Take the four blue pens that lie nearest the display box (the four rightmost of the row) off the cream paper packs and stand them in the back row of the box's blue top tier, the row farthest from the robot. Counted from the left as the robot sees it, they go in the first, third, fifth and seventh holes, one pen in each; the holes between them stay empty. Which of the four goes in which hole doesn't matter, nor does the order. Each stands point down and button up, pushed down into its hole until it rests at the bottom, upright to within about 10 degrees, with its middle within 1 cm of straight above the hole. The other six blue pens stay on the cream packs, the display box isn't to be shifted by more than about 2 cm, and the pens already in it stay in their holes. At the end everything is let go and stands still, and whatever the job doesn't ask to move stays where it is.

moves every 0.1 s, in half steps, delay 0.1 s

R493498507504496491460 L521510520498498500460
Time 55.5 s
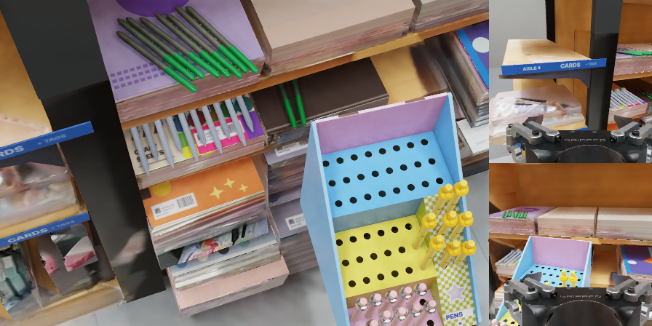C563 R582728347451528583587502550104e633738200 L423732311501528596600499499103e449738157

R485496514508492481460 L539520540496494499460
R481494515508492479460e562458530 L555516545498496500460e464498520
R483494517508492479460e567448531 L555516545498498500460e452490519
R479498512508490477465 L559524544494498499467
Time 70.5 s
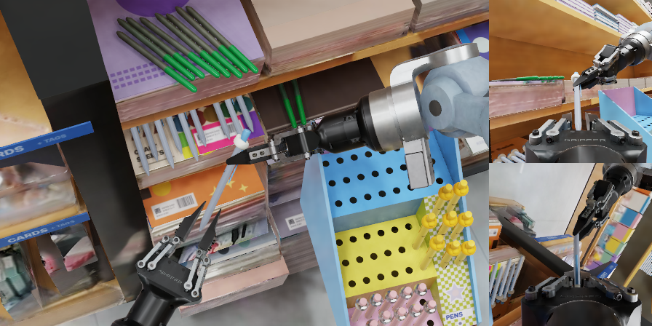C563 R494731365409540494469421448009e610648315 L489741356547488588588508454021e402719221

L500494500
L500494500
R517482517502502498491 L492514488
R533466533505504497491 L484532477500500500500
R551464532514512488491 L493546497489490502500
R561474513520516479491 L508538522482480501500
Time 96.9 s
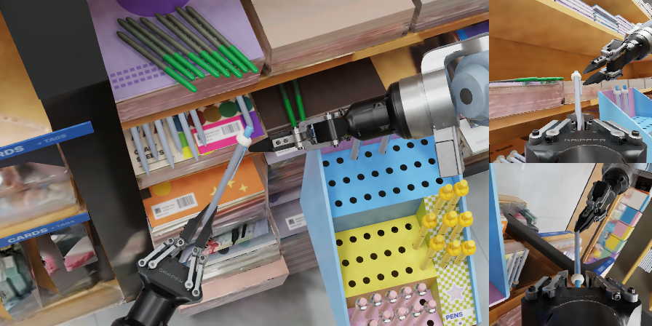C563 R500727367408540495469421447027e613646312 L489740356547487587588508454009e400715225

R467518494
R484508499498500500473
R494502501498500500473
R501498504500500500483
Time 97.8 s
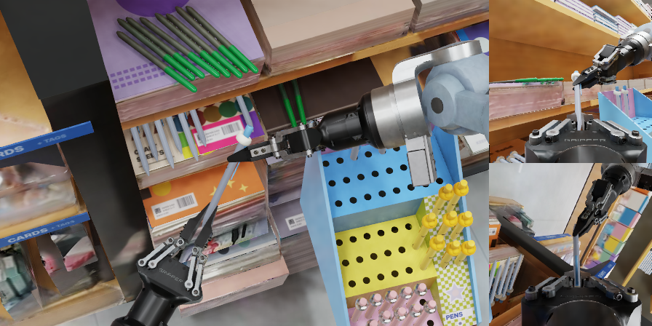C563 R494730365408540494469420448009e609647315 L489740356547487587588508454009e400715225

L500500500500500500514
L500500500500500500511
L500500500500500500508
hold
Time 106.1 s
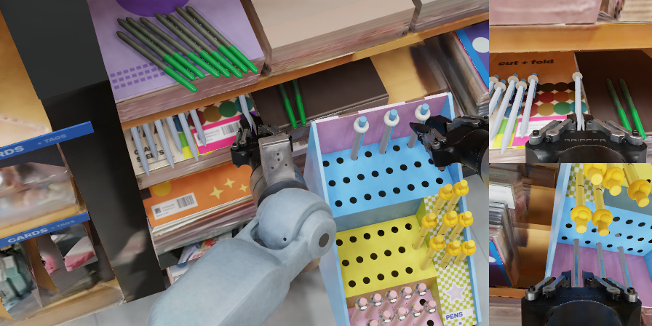C563 R558745387465567566412500453017e628628293 L499778412478550584597500525009e456728281

R507486485 L501492494500500500491
R514476470 L502480488500500500491
R509466461493494507511 L509472465500506500491
R502460458485490514511 L512468445502510500491
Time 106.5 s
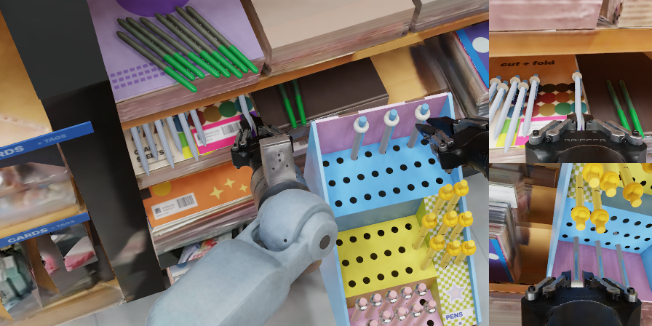C563 R559741384464567565412499452019e630626289 L499775410478549584597501525009e454729281

R504466476492494511507 L511478453502508500491
R499472484492494511500 L518486446504512501491
R490476476488490512500 L514486434506516501491
R491468484489492514500 L512492427506518503491
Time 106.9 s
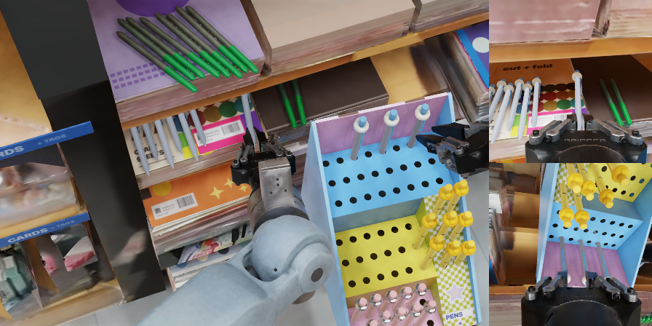C563 R558734377454569556416487447027e636626281 L500771400484547587598501518009e445730275

R482476487489492514500 L516486428506518501491
R476482487487492514500 L518486424506518501491
R470484488487492514500 L516486426506518501491
R461488493489490514500 L514484425508520500491
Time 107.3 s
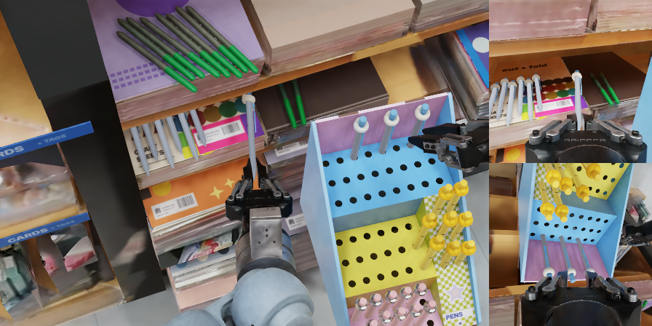C563 R554730374444568548421475443027e639626279 L501769388492544590600502508009e434730267

R450494493487490514500 L508478426512520500491
R454498495488492512500 L505480432510520502491e448500439
R444498496487488514500 L501472441514522499491e445492433
R434500494485486517500 L487464449521522496491
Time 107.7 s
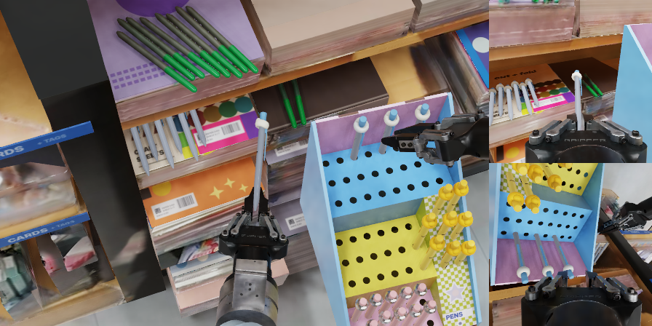C563 R543728372433565536430461440027e636628284 L503764373507535593600503492009e421729255

R454500497488492512500 L485478463514514499491
R456500498488492512500 L485478471513514498491
R438498495485488517500 L484460475521520496491
R454502497490492512500 L475476481514512499491
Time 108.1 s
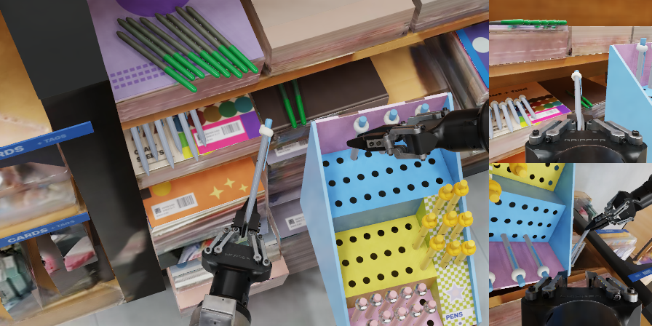C563 R532727370424560523440448439027e632631292 L500757366520522595598502479009e411724245

R454502497490492510500 L479478480514512499491
R436498494485488515500 L482460476521518496491
R452500497488492512500 L475478483514512499491
R459502501490492510500e480528531 L477480483514512499491e483488462
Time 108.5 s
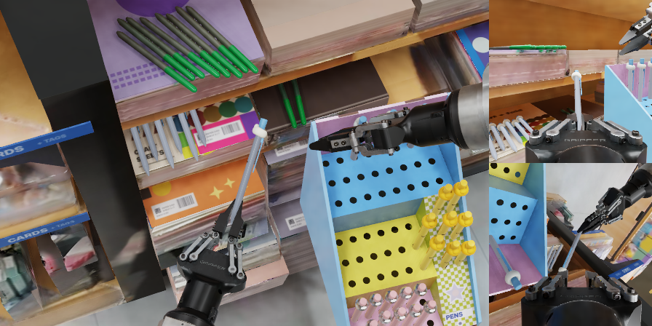C563 R520726369417554512450437440027e625635300 L496750362531509595595503469009e405719236

R450498497487490514500 L479474482517514497491e485488461
R450502497488492512500 L470480486514510499491
R474502499495496507500 L483488493508506500491
R480500498495496505500 L485492493506506499491
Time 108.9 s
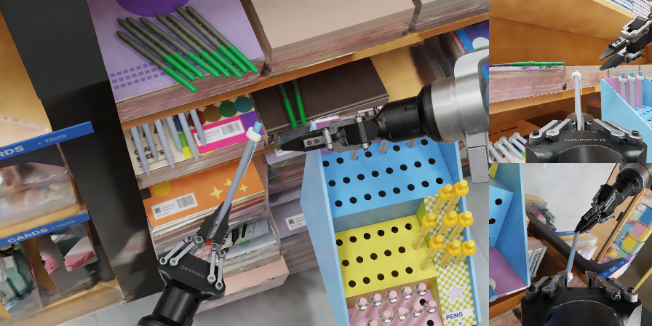C563 R511726368412548503459429443027e621640306 L493745359539498592592505461009e402716230

R476500498493496507500 L489486492509506498491
R474500499495496507500 L483490495508504500491
R482502499495496505500 L491492494506506499491
R484500499495496503500 L489494496506504501491
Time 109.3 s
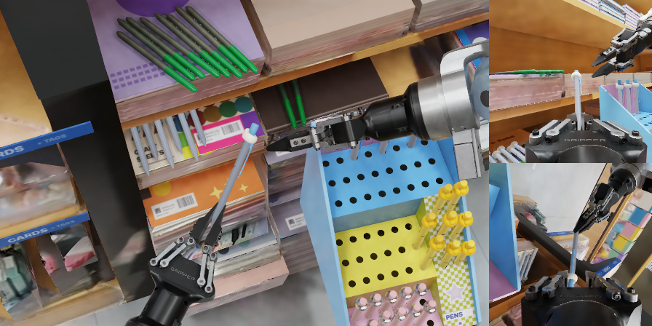C563 R507726368410544499464425444027e618642309 L491742358544492590590506457009e401714228

R484500499497498504500 L489492496506502501491
R484498499497498504500 L491492494504504499491
R486500499495498505500 L493494495504504499491
R488500500 L490496498
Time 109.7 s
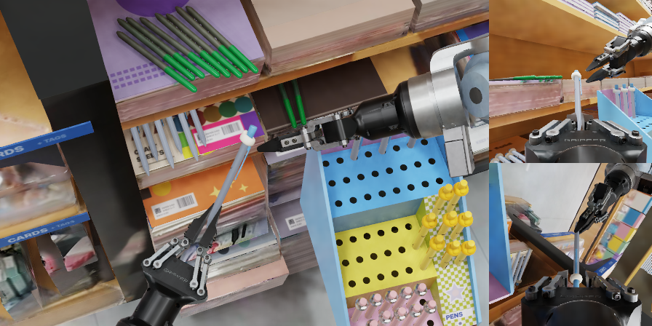C563 R504726367409541496467423446027e615644311 L490740357547488588588507454009e400714227

R494502499 L494498499
Le502508490
Le502508490
hold
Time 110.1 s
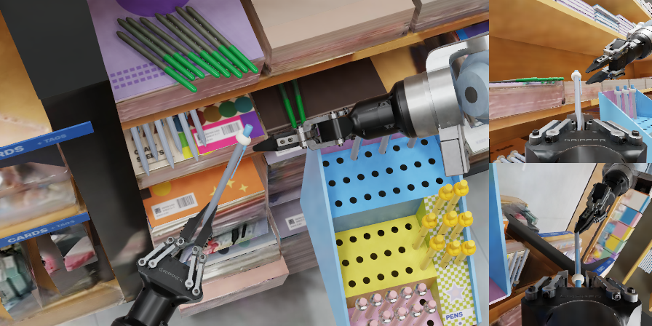C563 R503726367409540495468422446027e615645311 L489740357547488588588508454009e400714226

hold
hold
R476510496
R452520493498498500500
R453520489
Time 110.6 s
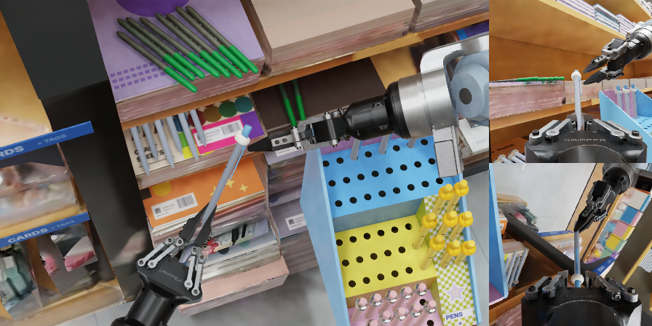C563 R500727367409540495468422447027e613645312 L489740356547488588589508454009e400714226

R468516498
R487508504502500500473
R496504501500500500473
R501500504500502500483
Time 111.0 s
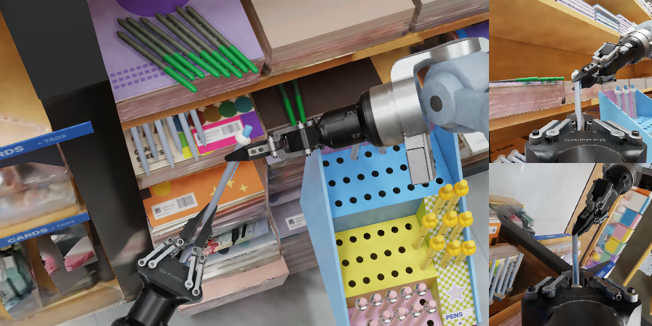C563 R494730366409540494469421447013e609647315 L489740356547488588588508454009e400714225

R502498502500500500491
R502498502500500500491
R502498502500500500491
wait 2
L500500500502500500514
L500500500502500500511
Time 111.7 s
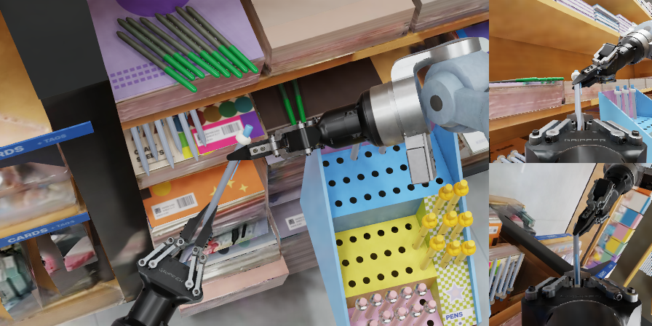C563 R494730366409541494468421447009e608647315 L489740356547488588588508454009e400714226

L500502500500500500508
hold
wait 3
R517482517503502496491 L487522483
R533464533505504495491 L476542467
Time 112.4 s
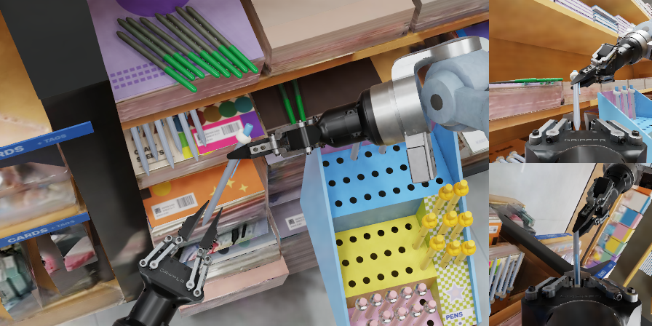C563 R494729366409541494468422447009e609645314 L489740356547487587588508454018e400714225

R545462529515512486491 L471544460498500502521e498504459
R551476508522518478491 L474528463498500502521e498502457
R546476484522516478491 L474512463500500500514
R542480479520516477491 L481508460
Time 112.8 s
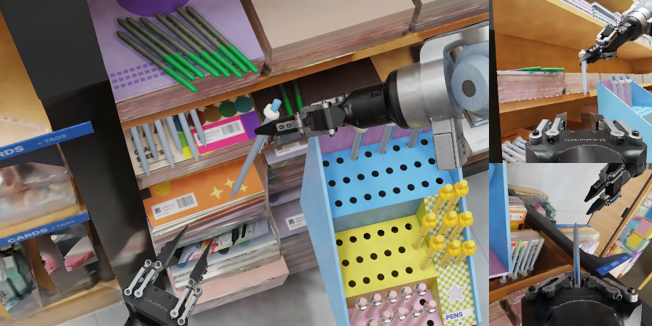C563 R504723372415552509454433442009e615636306 L484747348547488587588508454037e399714218

R542484481521518475491 L488504477
R540484481521516475491 L500502492
R539486479520516477491 L502496498e506514489
R538488483522518478491 L502496498e506516487
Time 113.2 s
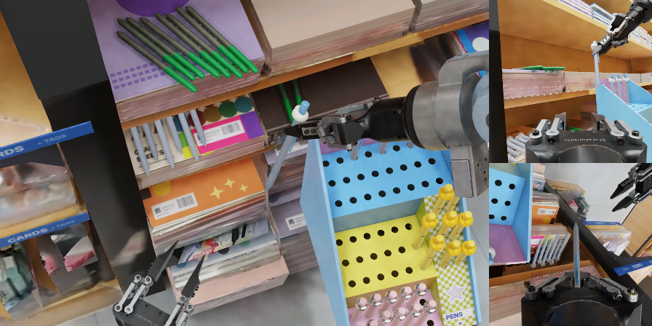C563 R513719370428563529435453440009e621624294 L481748344547488587588508453038e398712215

R536490480521516475491
R534492480521516475491 L504496501
R534494484523516476491 L504496501
R534500480521516475491 L504496499
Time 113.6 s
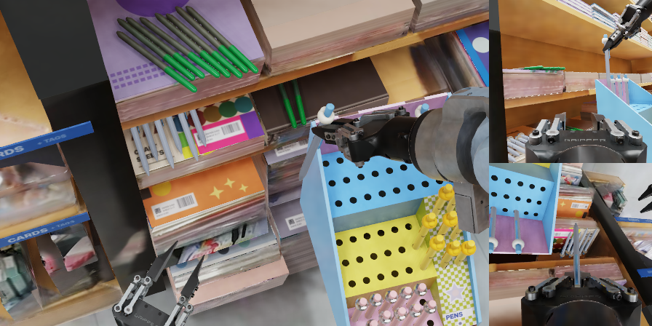C563 R521717369445567549420476444009e620615285 L481749344547488587588508453038e399714213

R532512494519516475491 L502496498
R531524508519516477491 L502496500e506514489
R518538522511510486491e468504531 Le506516487
R507546526503502494491e482520541
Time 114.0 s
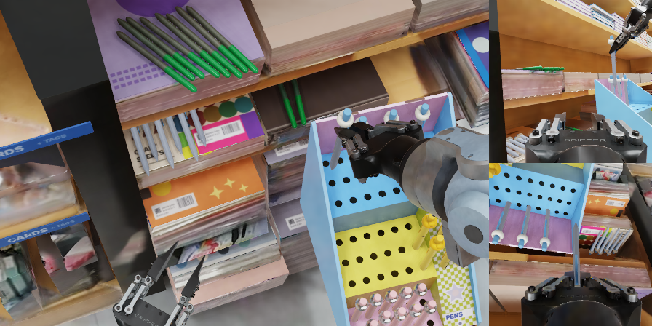C563 R528719370463567565412498452009e613610283 L481748344547488587588508453039e400715212

R504538533
R504522521
R503518517
R501518518
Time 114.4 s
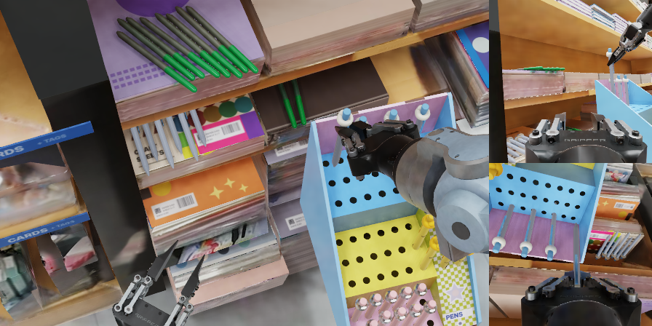C563 R529725375464567566412499453009e610613289 L481748344547488587588508453039e400716211

R503520519 Le506512491
R501516514 Le508514489
R502514513
R502514513
